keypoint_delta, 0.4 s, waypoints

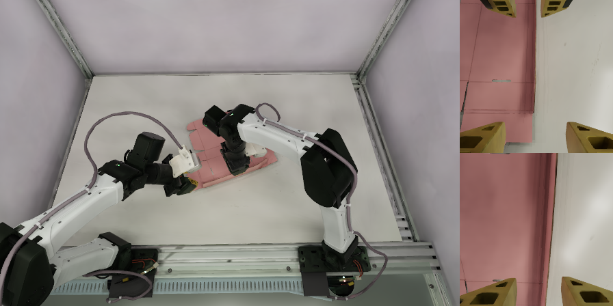R 12 774 386, -1 100 1, 40 1 -92, 27. L -113 734 329, 65 72 25, 36 -1 -93, 37. Camera 852, 0 87 49, 100 0 0

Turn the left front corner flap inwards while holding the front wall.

R530479510460494486488502519 L500500499498500507501499498
